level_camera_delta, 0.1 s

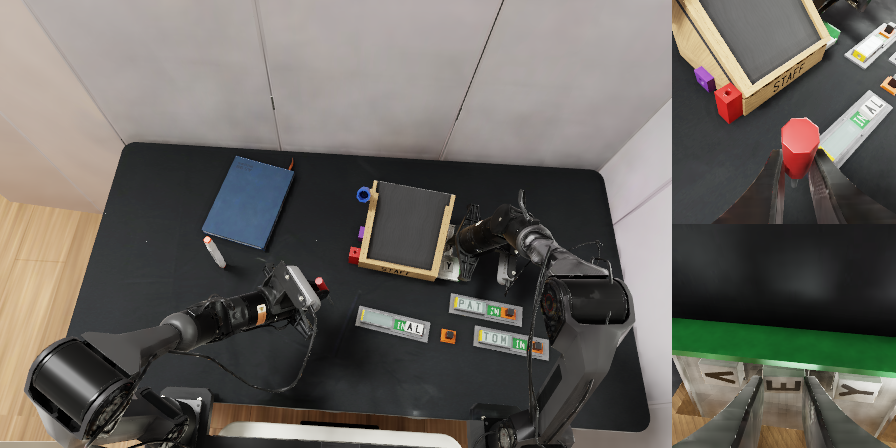R 267 981 388, -26 95 17, -20 12 -97, 21. L -25 870 257, 75 54 38, 54 -16 -83, 14. Camera 1012, 1 91 41, 100 -1 0

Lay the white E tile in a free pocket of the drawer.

R497500496500501501494 L500500500500500500486
